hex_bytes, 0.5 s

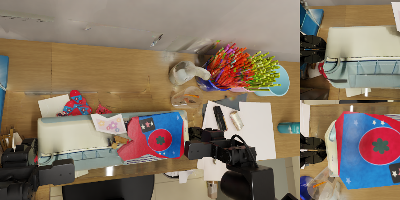R 407 716 -15, -6 97 24, -3 -24 97, 0. L -125 708 -46, 3 95 33, 6 32 -94, 0. Camera 842, 32 94 13, 95 -32 0

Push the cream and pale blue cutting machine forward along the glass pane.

7C47F9803800800800FF37D9805804802809802FFF
